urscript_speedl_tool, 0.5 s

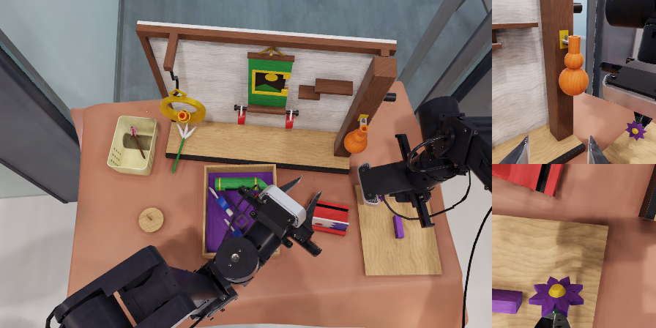R 276 754 237, -17 99 -1, -11 -1 99, 4. L 99 675 217, 65 0 76, 76 0 -65, 38. Camera 813, -1 93 37, 100 1 0

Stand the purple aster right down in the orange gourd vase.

speedl(in_tool([0.000, 0.001, 0.000, 0.00, 0.00, 0.00]), a=5) # right
rq_move(255) # right
speedl(in_tool([0.000, 0.000, 0.000, 0.00, 0.00, 0.00]), a=5) # left
rq_move(138) # left
